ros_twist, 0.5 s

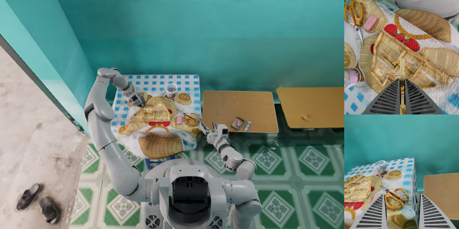R 448 -137 373, 84 26 -47, 16 -95 -25, 73. L 599 272 343, 10 -29 -95, -57 77 -29, 8. Camera -154 41 1502, 51 3 -86, 2 -100 -2

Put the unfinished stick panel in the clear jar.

right_twist: {linear: {x: 0.077, y: 0.072, z: 0.025}, angular: {x: 0.15, y: 0.11, z: 0.13}}
right_gripper: {position: 0.062}
left_twist: {linear: {x: 0.016, y: -0.097, z: 0.017}, angular: {x: -0.35, y: 0.20, z: 0.55}}
left_gripper: {position: 0.003}
